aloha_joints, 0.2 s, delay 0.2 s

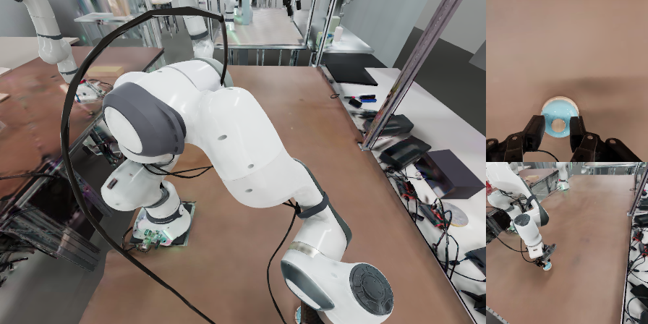R joints -19 22 -12 -122 8 144 -32, 494 -294 55, 1 0 -100, -7 -100 0, 31. Camera 294 -375 776, -2 69 -72, 100 3 0
[-0.331, 0.392, -0.208, -2.128, 0.143, 2.515, -0.550, 0.48]

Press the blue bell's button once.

[-0.324, 0.345, -0.222, -2.139, 0.121, 2.470, -0.538, 0.00]
